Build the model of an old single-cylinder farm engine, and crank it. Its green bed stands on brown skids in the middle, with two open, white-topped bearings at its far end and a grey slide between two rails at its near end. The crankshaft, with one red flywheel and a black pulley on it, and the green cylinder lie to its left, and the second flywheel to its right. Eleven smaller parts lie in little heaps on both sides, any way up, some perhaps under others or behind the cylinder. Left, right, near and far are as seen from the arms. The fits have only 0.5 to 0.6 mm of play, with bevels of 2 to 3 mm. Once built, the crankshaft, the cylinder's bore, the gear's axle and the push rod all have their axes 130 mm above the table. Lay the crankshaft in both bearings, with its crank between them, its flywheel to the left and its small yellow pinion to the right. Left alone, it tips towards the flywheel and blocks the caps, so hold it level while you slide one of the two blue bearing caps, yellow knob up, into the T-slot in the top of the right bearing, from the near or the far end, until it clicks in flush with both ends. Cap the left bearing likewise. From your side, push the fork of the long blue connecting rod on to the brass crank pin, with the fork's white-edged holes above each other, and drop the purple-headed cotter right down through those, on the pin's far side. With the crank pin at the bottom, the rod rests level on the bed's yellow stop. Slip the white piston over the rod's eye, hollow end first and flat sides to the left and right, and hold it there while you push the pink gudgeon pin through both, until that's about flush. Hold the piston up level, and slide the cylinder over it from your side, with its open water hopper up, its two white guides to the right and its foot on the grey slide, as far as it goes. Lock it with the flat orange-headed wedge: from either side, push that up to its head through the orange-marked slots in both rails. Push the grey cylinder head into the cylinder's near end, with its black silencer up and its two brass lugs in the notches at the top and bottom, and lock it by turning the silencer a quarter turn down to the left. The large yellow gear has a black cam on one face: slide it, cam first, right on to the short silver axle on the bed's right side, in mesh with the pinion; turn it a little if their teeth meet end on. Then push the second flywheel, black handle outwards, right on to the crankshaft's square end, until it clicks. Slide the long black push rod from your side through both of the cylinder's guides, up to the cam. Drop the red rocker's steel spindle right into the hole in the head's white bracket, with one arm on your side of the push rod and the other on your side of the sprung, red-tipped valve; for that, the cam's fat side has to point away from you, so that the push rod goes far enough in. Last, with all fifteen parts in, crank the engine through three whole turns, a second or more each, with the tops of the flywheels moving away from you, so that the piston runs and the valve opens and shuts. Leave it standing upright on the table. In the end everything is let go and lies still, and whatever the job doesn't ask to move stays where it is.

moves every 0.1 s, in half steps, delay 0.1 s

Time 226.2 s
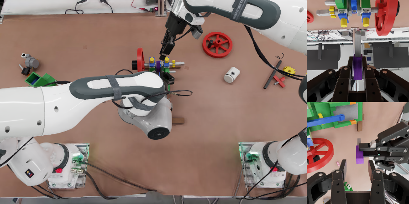C571 R503671359462582456501453412040e613608305 L500682354499546589400498500016e398595268

L506492502
L504494500
L502492500
L502492500
L502492500
L502492500
L502492500
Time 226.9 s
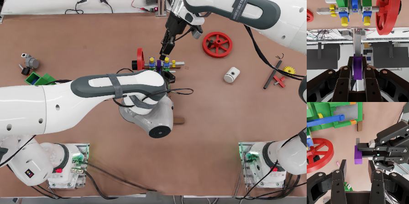C571 R503671359462582456501453412040e613608305 L501682354499546589400498500016e399595268

L502492500
L502494498
L502496498
hold
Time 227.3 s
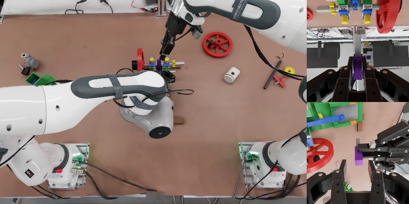C571 R503671359462582456501453412040e613608305 L501682354499545589400498499016e399595268

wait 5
R498500498504500500500
R496502494506498498500
R494502492508496498500
R492504492510496498500
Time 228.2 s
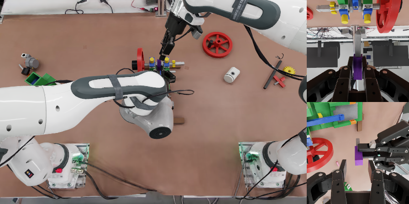C571 R503671359463582456502453412040e613608305 L501681354499545589400498499016e399595268

R492510492510496496500
R494518494510498496500
R494520494510500496500
R496522494508500496500
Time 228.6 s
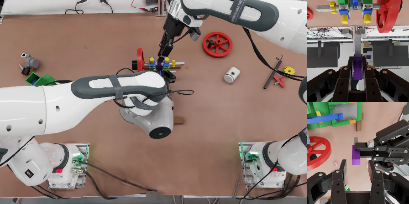C571 R501672357463582456503454411040e613608305 L501681354499545589400498499016e399595268

R500518496508500496500
R500516496508500496500
R498516496508500496500
R500514498508500496500
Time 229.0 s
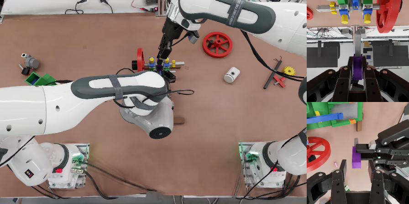C571 R500674356463582456503454411040e612608304 L501681354499545589400498499016e399595268

R500510498508500496500
R502508502508500496500
R504504502508500496500
R504504504508500496500
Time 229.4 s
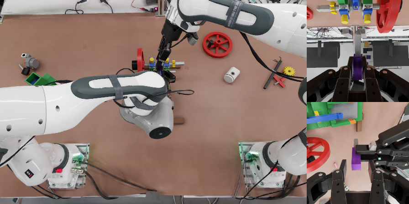C571 R500675355463582456503454411040e612608304 L501681354499545589400498499016e399595268

R504504504508500496500
R504504504508500496500
R504504504508500498500
R504504502508500498500
R504502500506500498500
R504500500506500496500
R506500500506502496500
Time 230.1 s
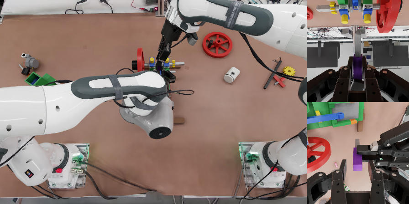C571 R500676356463583457504455411040e612608304 L501681354499545589400498499016e399595268

R504498500506502496500
R504498500506502498500
R506498500
R506498500504502496460
R506498500504502496460
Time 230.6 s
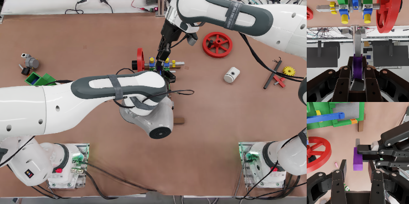C571 R500676356463583457504456410040e612608304 L501681354499545589400498499016e399595268

R506498500504502496461
R506498500504502496477
R506498500504502496484
R506498500504502496484
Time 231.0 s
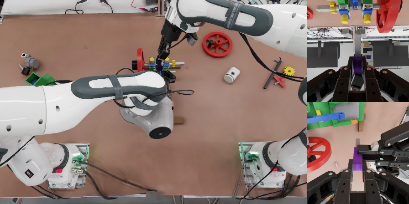C571 R500676356464583458504456410017e612608304 L501681354499545589400498499016e399595268

R506498500504502496484
R506498500
R506498500
R506500500
R504500500 L498504500
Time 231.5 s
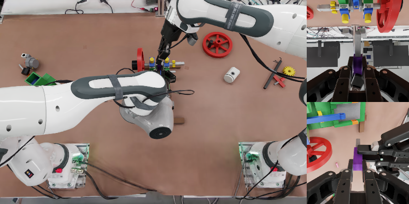C571 R500675356464584459503457410017e612608303 L501681354499544590400498500016e399595268

R504502500 L498504500
L496504500
L496504500
L496504500
L496504500
L496504500
L496504500
L496504502
L496504502
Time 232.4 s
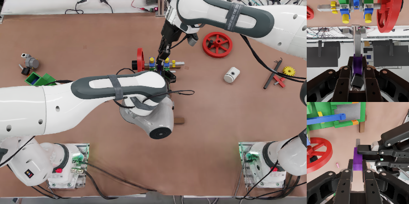C571 R500676356464584459502457410017e612607303 L502681354499545589400498500016e399595268

L496502502
L496502502
L496502502
L496502502
L496502502
L496502502
L496502502500500500518
L496502502500500500518
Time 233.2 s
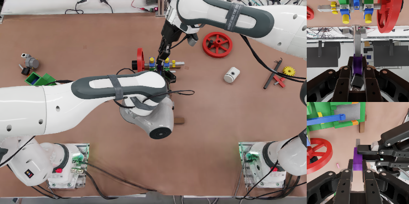C571 R500676356464584459502457410017e612607303 L502681354499545589400498500016e399595268

L496502502500500500518
R498496498 L496502500500500500509
R494494492
R492494492 L500500496
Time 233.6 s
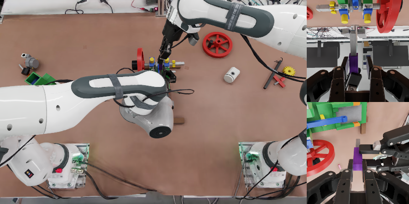C571 R502676357465585460501457409017e612607303 L501682355498545589400498499034e399595269

R492494492 L500500496
R492494492 L500498496
R492494492 L500498496
R492494492 L502498496
R490494492 L502498496
R492496492 L502498496
R492496496 L502498496
R494498498 L502498496
R494498498 L502498496
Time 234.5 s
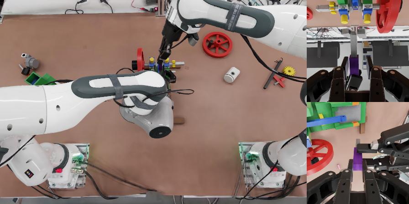C571 R501676356465585460501458409017e612607303 L501682355498545589400498499034e399595269

R494498498 L502498496
R494498498 L500498496
R494498498
R496498498
R496498500
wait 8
R500496510 L498492490
R501494520 L498488482
R507490536502500502490 L499480468
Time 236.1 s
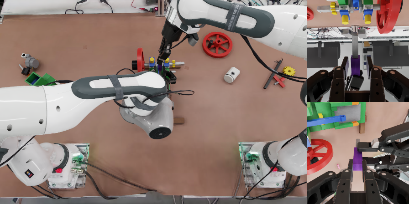C571 R501675356465585460502458409017e613607303 L502682354499545589400498500034e399595268

R511488550504500502490 L495476458
R512492570512500500490 L487470444498494500500
R514498584520500499490 L482466429496490498500
R507516598528498497490 L460480423490484494500
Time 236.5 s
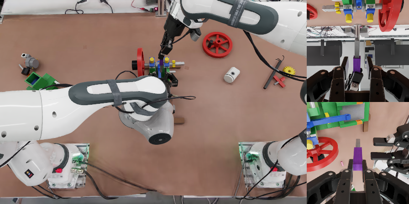C571 R503672363463586464500462408017e613608304 L503678348500544590400500500034e397594265

R499530606534498497490 L440494422488480492500
R491536598532498497490 L432504434488478492500
R485550594534496497490 L419520450486474490500
R481558594536494497490 L411532462482470486500
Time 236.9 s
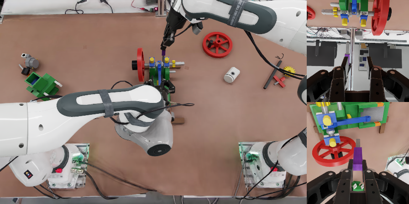C571 R505675376464591478499476403017e612609305 L496678339495548588400504492034e393593260

R482556582532494497490 L419534472482472488500
R480570565530492497490 L416540482480468483500
R479586549530492497490 L414544488479464479500
R483572534524492497490 L434534492482472484500
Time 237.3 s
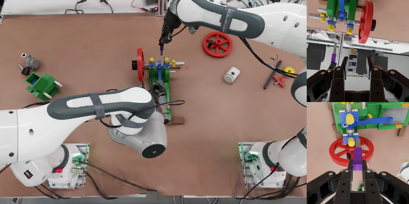C571 R502684386465593492500491400016e610611307 L484685336486555582404512475034e389592256

R489574520520492497490 L436536498480470481500
R494572512518494496490 L434540500477468479500
R498572512516494496490 L428548504473462475500
R502574510512496496490 L424552508473460473500
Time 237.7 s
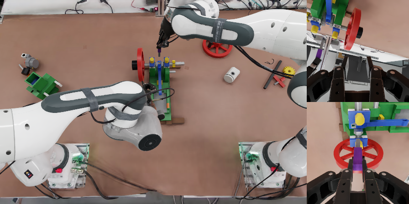C571 R500692387465593496501497400016e609612307 L476690337480562576409517461034e387592256

R504568508508496496490 L424554512473458471500
R502562510508496496490 L424556512473458471500
R502552512508496496490 L424556512473460471500
R500548512506494496490 L426554514475460471500
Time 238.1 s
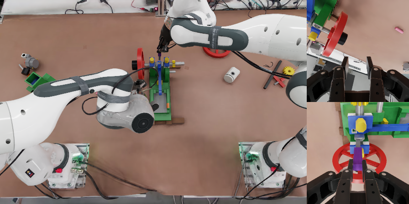C571 R501700387465594497501498400016e608612307 L464699341474573563422523441034e385592256

R500536510506494496490 L446538507481470477500
R498534512506496498490 L446538507481470479500
R498532512508496498490 L444540507481470477500
R498530510508496498490 L454534503483474480500
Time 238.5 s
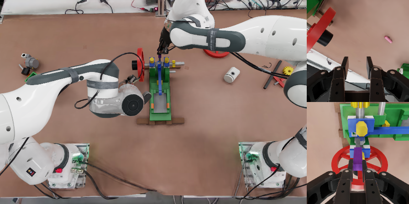C571 R501703387465594497502498400016e608613308 L455706345472580553435525428034e383592257

R498526510506496498490 L448538509481472477500
R498520510506496498490 L444542511479468475500
R498518510506496498490 L456530507483472480500
R498516510506496498490 L450534509481470477500
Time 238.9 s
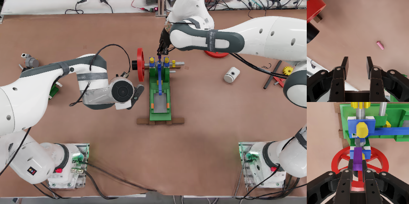C571 R501704387465594497502498400016e607613308 L446713348473587542448524418034e382592258

R498516510506496498490 L448538509481468475500
R498516510506496498490 L462530505483474480500
R498516510506496498490 L454534509481472479500
R498516510506496498490 L452540509479470477500
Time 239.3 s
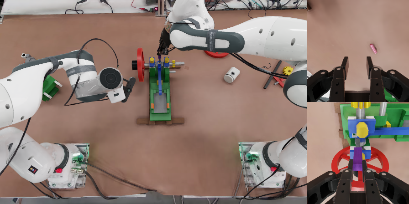C571 R501704387465594498502499400016e607613308 L437719350476592531466522409034e381591260

R498516508506496496490 L444548513477466473500
R498512506 L436556516475464471500
R498506502 L434562516475464471500
L434566514475466473500
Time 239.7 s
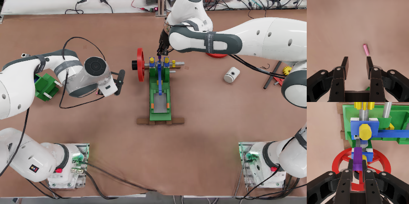C571 R500706388466594499503500400016e607614309 L427724352483596520484517403034e380591262

R500498504 L454556511479474479500
R502498504 L456560509480478481500
R500498504 L456564509482478482500
R500498504 L454566509484480482500
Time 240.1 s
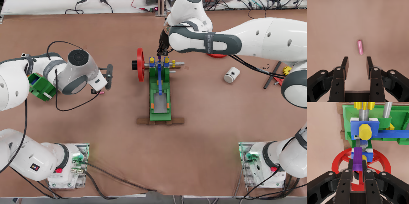C571 R500706388467594499503500400016e606614309 L417731353490599510500510401034e379592266

L450576509484480484500
L452578507484482486500
L460576505486484488500
L476558507490490490500
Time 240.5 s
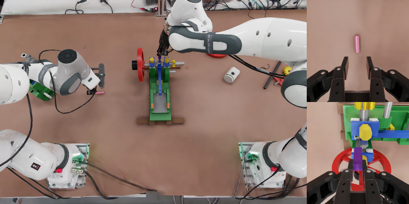C571 R500706388467594499503501400016e606614309 L408741353497600503511503401034e381592272

L488554508492494494500
L498550508494496494500
L502548508494496494500
L500546508496496496500
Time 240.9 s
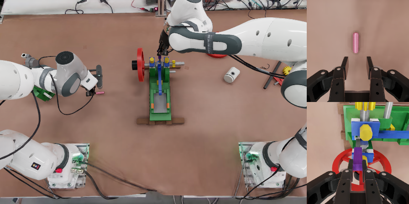C571 R501706388467594500504501400016e606614309 L407746353499600501514501401034e383593277

L500538508
L502534510
L502532510
L504532510
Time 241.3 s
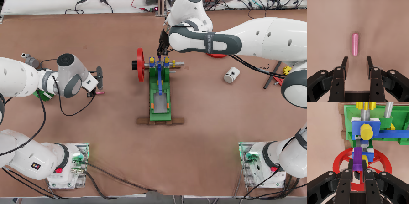C571 R500706388467594500504501400016e606614309 L407750352499600501515501401034e384594281

L504532510
L506534510
L506528510
L508524510
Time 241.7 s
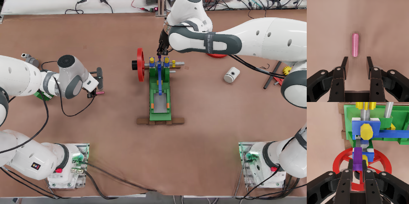C571 R500706388467594500504501400016e606614309 L406753352499600501516501401034e386595283

L508518510
L510516512
L510514512
L510514512
L508514512
L508514512
L508514512
L508514512
L508514512
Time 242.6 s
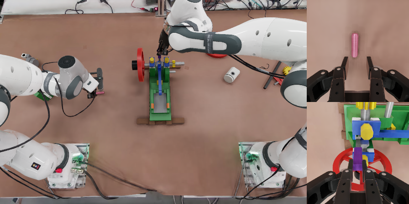C571 R500706388467594500504501400016e606614309 L406753352500600501516501401034e386596284

L508514512
L508512510
L508508506
L506504504
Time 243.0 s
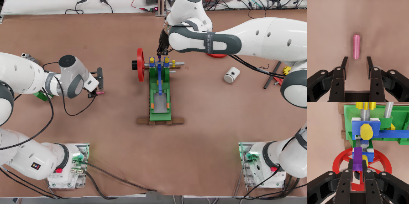C571 R500706388467594500504501400016e606614309 L407755353500600500515500401034e387596286

L506500502
L506498502
L506498500
L504498500
L504498500
L504498500
L504498500
L504498500
L504498500
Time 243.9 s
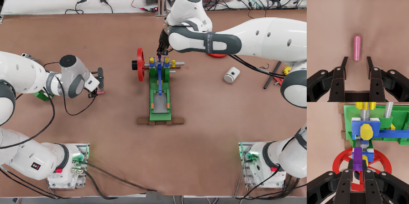C571 R500706388467594500504501400016e606614309 L407755354500600500515500401034e388597287

hold
hold
hold
hold
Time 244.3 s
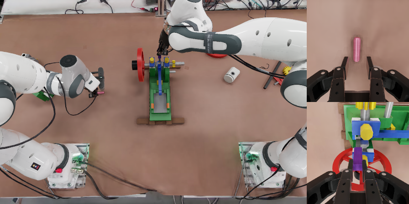C571 R500706388467594500504501400016e606614309 L407755354500600500515500401034e388597287

hold
R500504500
R500508498498502502490
R500514498
R500520500
R500516500
R498512500
R498506500
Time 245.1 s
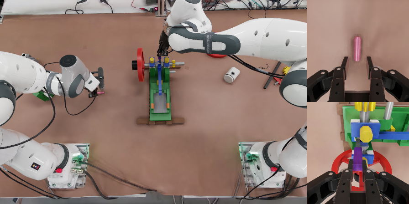C571 R501708388467595499504500400016e606615309 L407755354500600500515500401034e388597287

hold
hold
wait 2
R498504500
R498506498
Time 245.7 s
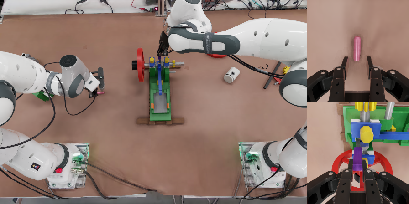C571 R500708388467594499503500400016e606615310 L407755354500600500515500401034e388597287

R500508496
R500508496
R500508496
R500508496
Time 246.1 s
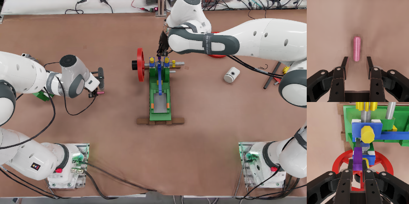C571 R500709388467594499503500400016e606615310 L407755354500600500515500401034e388597287

R500508496
R500510496
R500510496
R500508496
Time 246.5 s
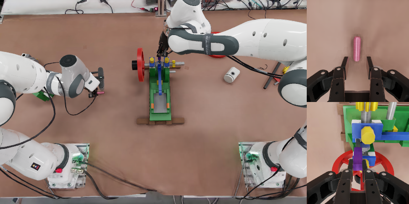C571 R500710388467594499503500400016e606616310 L407755354500600500515500401034e388597287

R500508496
R500508496
R500508494
R500508494
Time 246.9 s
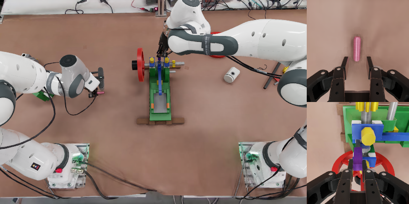C571 R500711388467594499503500400016e605616310 L407755354500600500515500401034e388597287

R500508494
R500508496
R500508496
R500506496
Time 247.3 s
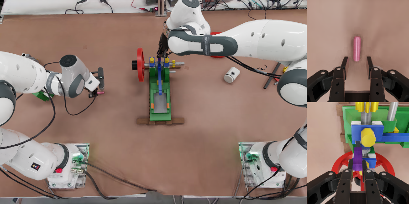C571 R500712388467594499503500400016e605616311 L407755354500600500515500401034e388597287

R500506496
R500504496
R500502496
R500502494
R502502494
R502502494
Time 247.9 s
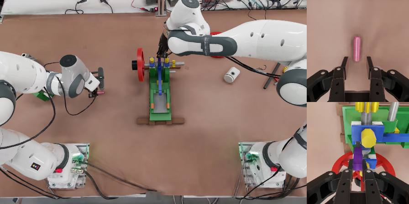C571 R500713388466594499503500400016e605616311 L407755354500600500515500401034e388597287

R500500496
R500500496
R500498496
R500498496
R500498496
R500498496
R500504496
R500510496
R500514496
R500516496
